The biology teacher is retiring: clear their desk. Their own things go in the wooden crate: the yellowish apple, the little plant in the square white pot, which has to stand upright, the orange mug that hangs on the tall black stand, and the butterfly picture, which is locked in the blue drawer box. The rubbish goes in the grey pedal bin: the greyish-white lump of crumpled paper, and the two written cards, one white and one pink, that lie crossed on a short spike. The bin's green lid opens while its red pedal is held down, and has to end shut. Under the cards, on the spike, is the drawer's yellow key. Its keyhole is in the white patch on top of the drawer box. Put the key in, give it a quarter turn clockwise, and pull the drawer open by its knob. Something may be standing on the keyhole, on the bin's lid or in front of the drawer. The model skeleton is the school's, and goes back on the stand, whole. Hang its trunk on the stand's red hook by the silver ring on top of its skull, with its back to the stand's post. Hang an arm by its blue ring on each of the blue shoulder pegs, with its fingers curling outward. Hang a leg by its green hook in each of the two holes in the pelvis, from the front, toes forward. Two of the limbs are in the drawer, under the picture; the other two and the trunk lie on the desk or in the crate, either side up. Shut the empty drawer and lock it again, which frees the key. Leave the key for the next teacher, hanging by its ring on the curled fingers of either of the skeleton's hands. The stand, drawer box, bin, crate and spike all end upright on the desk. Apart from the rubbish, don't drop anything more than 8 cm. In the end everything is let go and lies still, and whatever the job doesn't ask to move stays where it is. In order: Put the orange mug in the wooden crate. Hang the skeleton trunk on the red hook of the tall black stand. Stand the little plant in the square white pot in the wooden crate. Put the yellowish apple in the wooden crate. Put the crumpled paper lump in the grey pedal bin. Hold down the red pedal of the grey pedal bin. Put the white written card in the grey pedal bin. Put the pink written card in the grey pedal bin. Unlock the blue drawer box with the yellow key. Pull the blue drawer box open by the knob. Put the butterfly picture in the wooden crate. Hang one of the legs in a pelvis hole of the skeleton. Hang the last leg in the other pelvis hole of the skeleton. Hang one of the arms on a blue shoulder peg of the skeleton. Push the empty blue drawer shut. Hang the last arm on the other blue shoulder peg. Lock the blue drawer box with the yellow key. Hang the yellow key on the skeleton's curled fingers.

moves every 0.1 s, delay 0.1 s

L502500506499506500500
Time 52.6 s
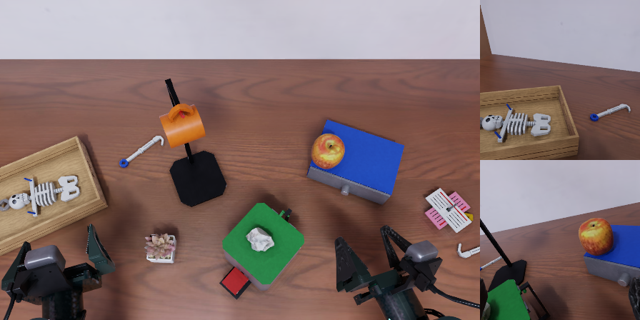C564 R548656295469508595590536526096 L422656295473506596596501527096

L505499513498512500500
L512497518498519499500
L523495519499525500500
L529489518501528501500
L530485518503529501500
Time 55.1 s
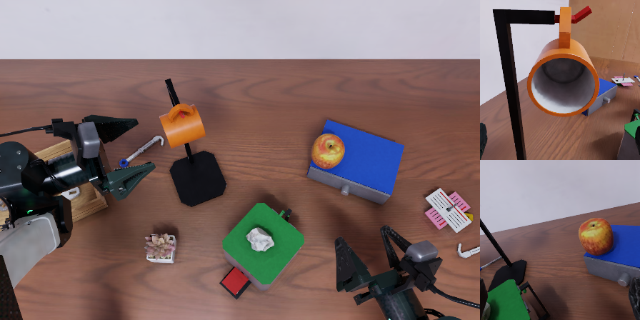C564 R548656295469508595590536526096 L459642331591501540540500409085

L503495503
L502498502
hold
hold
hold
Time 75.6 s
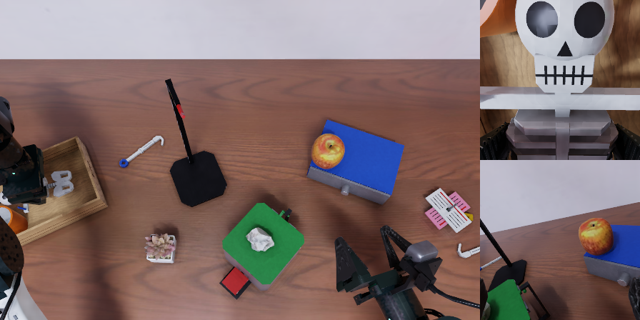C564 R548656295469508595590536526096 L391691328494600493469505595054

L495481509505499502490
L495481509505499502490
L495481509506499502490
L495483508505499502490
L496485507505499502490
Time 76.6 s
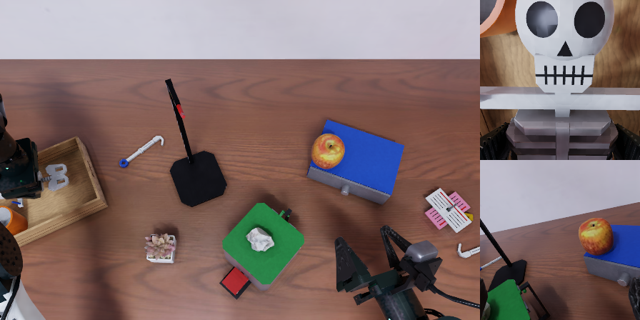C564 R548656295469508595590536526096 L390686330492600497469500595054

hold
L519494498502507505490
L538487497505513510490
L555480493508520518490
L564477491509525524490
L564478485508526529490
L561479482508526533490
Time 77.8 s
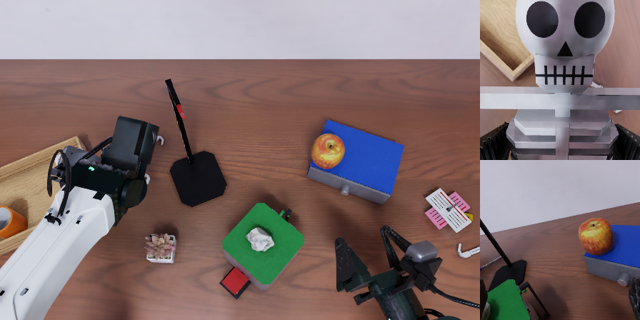C564 R548656295469508595590536526096 L446664324454570555549469581054

L553471487514524542490
L553470487515524543490
L552471485515524544490
L544472489514520543490
L535474493512517542490
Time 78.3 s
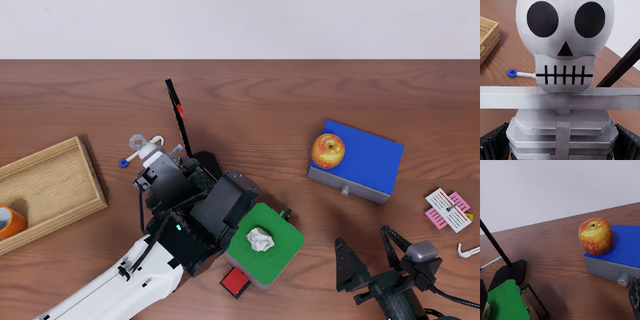C564 R548656295469508595590536526096 L474651324461533586584474548054

L521482499507511538490
L512492501501508537490
L502504503497504530490
L497514505494502525490
L496521502493500519490
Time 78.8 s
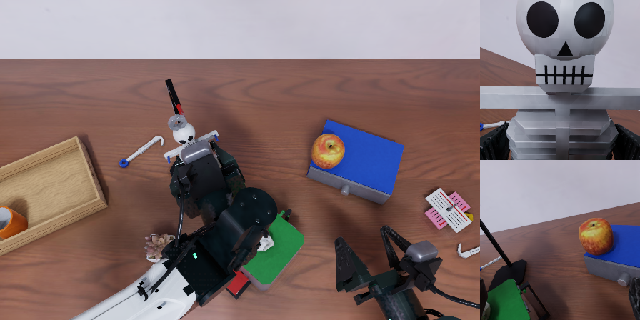C564 R548656295469508595590536526096 L479642326465513593592488536054

L497523501493499515490
L497523500494499511490
L497522499495499509490
L497521499496499507490
L497521499496499507490
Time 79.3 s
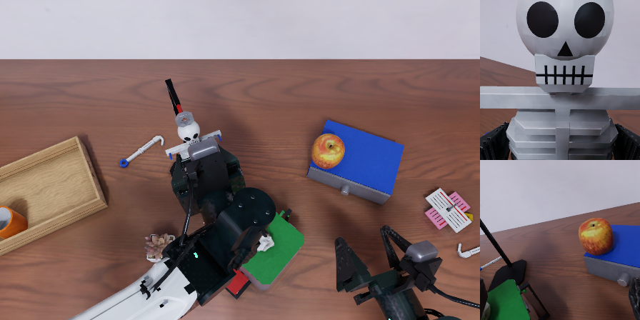C564 R548656295469508595590536526096 L479643327465513593593496536054

L498517499496499506490
L498509499498499503490
L498503499
L498502499
hold
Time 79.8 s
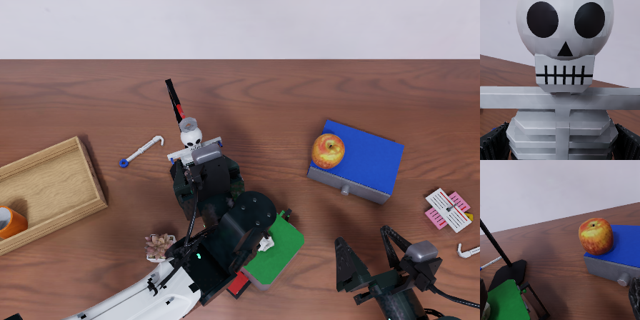C564 R548656295469508595590536526096 L478647326464514592593501537054

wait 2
L499502502
L497503504
L497503507
L498502508
L501502508
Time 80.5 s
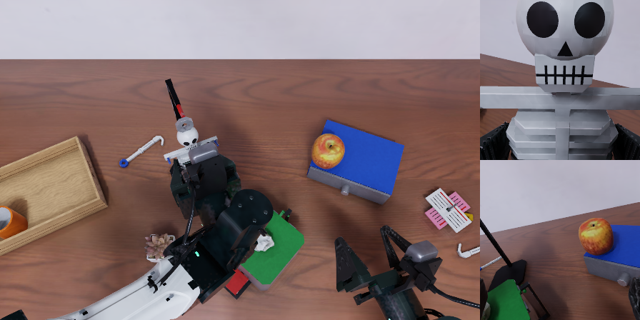C564 R548656295469508595590536526096 L476648328461514591592502539054

L503501507
L505501505499503500490
L505499503500503499490
L505498503500503498490
L505498503500503498490
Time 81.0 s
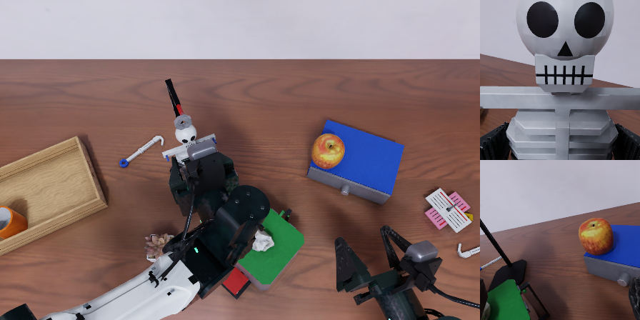C564 R548656295469508595590536526096 L476649329461514591592503539054

L505498503500503498490
L504498502
L503498501
L502497501
L501497501
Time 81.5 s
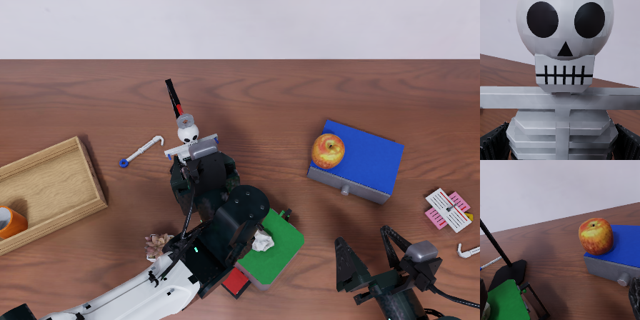C564 R548656295469508595590536526096 L477649329463515592593502537054

L501497501
L500497500
L500497500
L500497500
L500497500
L500497500
L500497500
L500497500
L505492498502500498490
L509486495503501497490
L510482493504501496490
L509480490504500496490
L507481490504500496490
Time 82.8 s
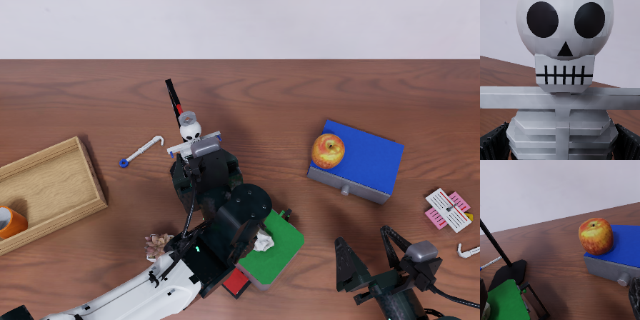C564 R548656295469508595590536526096 L479646329465514593593500535054

L504483491504499496490
L500490494502499498490
L498495497
L497499498500499499490
L496502499499499500490
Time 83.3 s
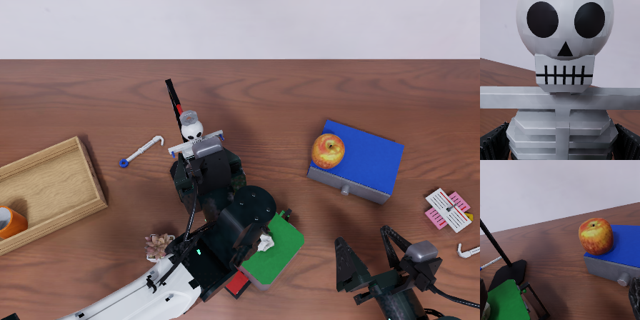C564 R548656295469508595590536526096 L479644328465513593593499536054

L496505500
L495507501499499501490
L494510502
L494513502497500502490
L495516502496500503490
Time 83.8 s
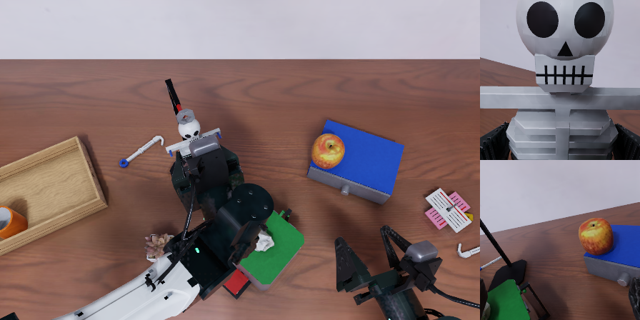C564 R548656295469508595590536526096 L479644329464513592593497537054

L495517502496500504490
L495517501496500504490
L496517500496500504490
L496516500496500504490
L496516500496500504490
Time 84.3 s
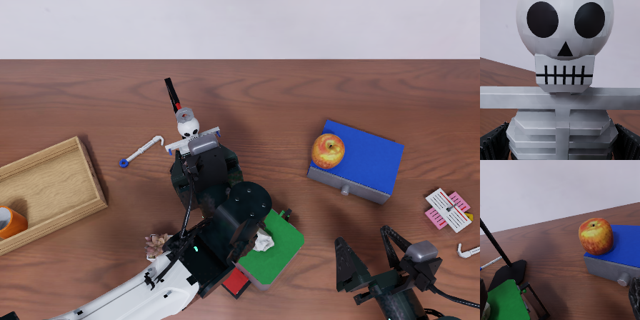C564 R548656295469508595590536526096 L478644329464513592593497536054

L496516500496500504490
L497514499497500503490
L498508499
L501503499
L501501499
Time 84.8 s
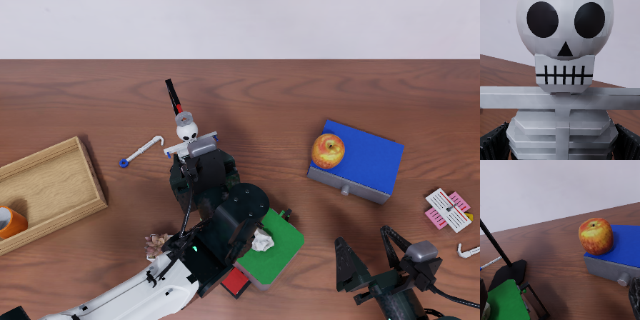C564 R548656295469508595590536526096 L477648329463515592593501537054

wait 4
L500501501
L500502502
L499503503
L498503504
L497504505499499501490
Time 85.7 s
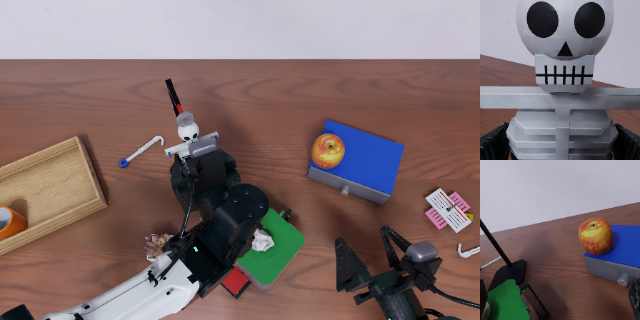C564 R548656295469508595590536526096 L477648330464515592593501536054

L496504505
L496504506
L496503506500500501490
L496504507501500502490
L496505507501500503490
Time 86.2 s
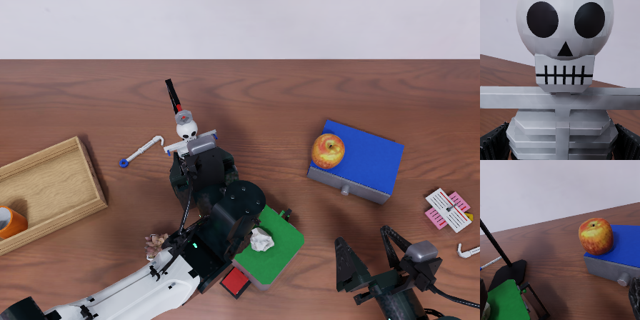C564 R548656295469508595590536526096 L476650332464513592593500537054

L496506507501499504490
L495506507500499504490
L495506507500499504490
L495505507501500504490
L496504508502500504490
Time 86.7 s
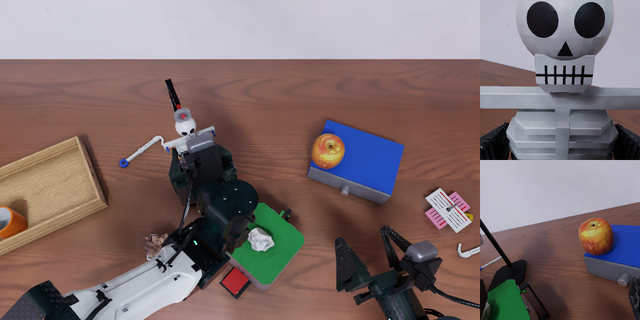C564 R548656295469508595590536526096 L475651335463509592593499537054

L495504508502500505490
L495504508501500505490
L496504508501500505490
L497502507502501504490
L498502507502501504490
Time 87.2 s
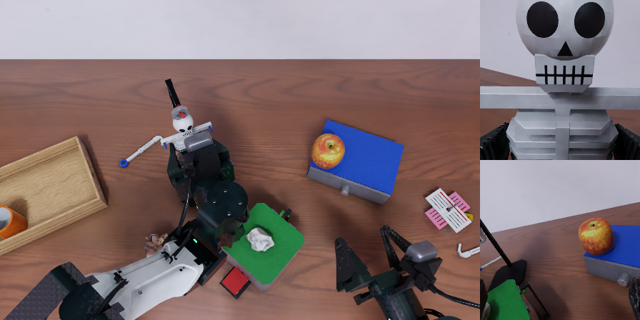C564 R548656295469508595590536526096 L474651338462503592592499538054

L498503505501501504490
L499503504500500504490
L499503503499500503490
L499502502
L499500502
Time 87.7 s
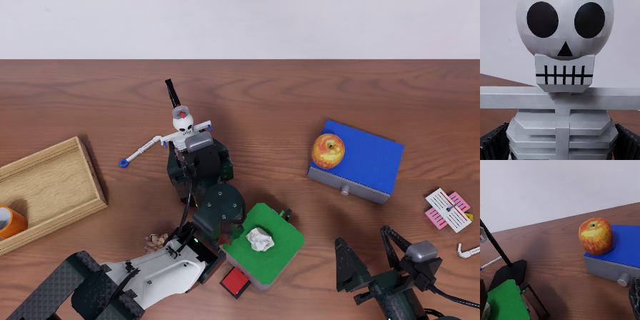C564 R548656295469508595590536526096 L473652338462500592592501538054

L499500502
hold
hold
hold
hold
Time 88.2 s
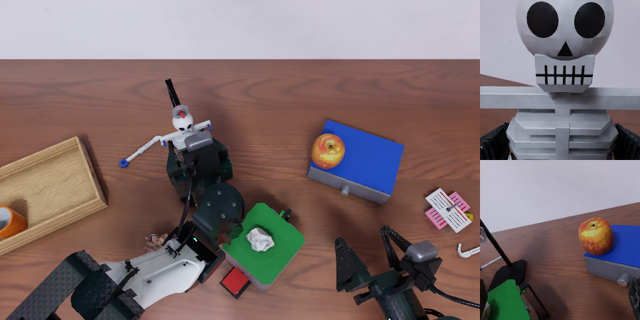C564 R548656295469508595590536526096 L473652339462500592592502538054

L500500501500500500532
L500500500500500500532
L501500500500500500519
hold
hold
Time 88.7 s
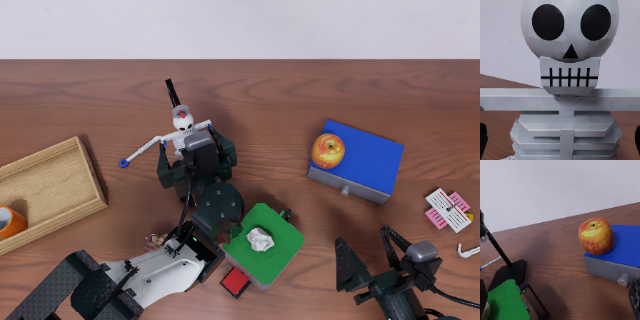C564 R548656295469508595590536526096 L473652339462500592592502538085

hold
L509499491500502500500
L516498482500503500500
L515496475500502499500
L509494470
L499493472498500497500
L495493475496500495500
L494493477497501492500
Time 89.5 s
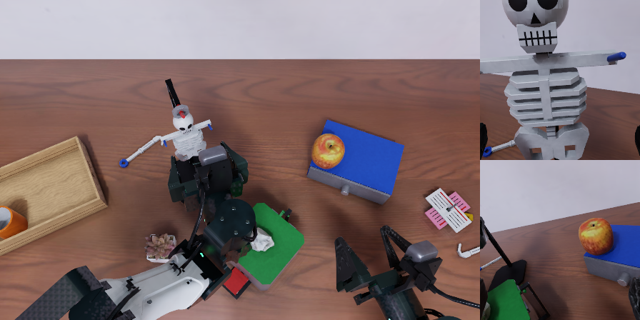C564 R548656295469508595590536526096 L478654331466506594594510533085

L495492478498501489500
L493496478495502489500
L491499479492503488500
L488499482491503486500
L486499485491502484500
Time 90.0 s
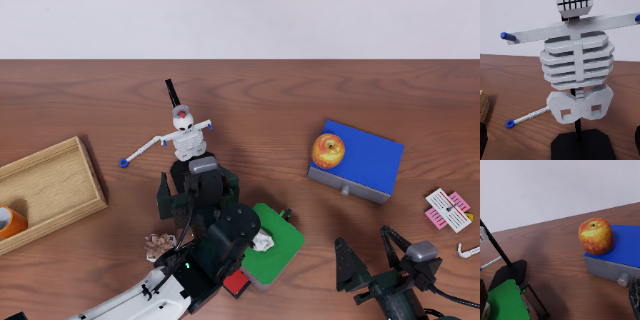C564 R548656295469508595590536526096 L472657322468526591594517529085

L484505480483504483500
L480509475475507482500
L484512472470509479500
L491514472467511478500
L495522470463512480500
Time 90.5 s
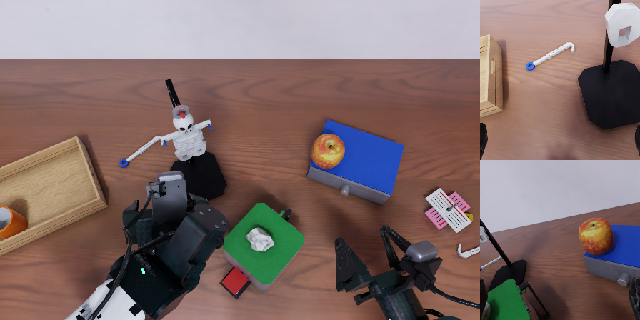C564 R548656295469508595590536526096 L458667308476567570597519516085

L496526467461514482500
L499526467464515483500
L503525469467517484500
L508522478475516487500
L510522486481515489500
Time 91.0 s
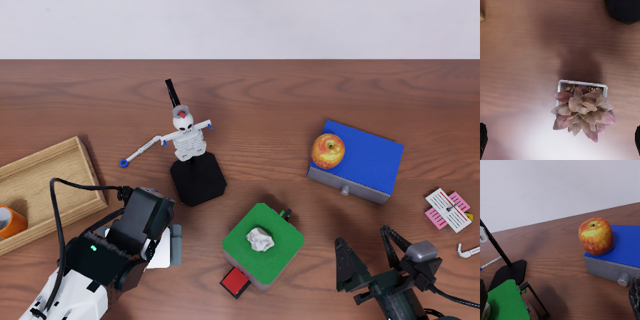C564 R548656295469508595590536526096 L453680295494595530600507498085

L512515496490511492500
L510511503497508494500
L508505505500505496500
L503502503501503498500
hold
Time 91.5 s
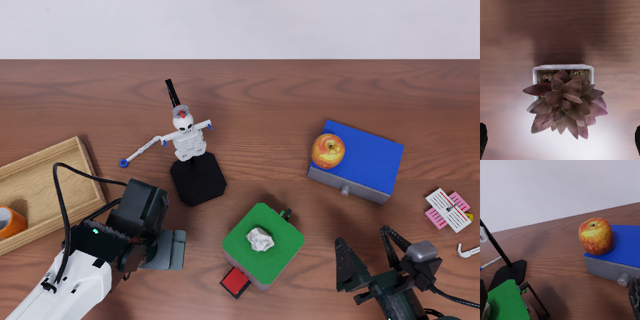C564 R548656295469508595590536526096 L456684295501597524600502490085

hold
hold
L500513498499498500500
L499526496497496501500
L498535495496495501500
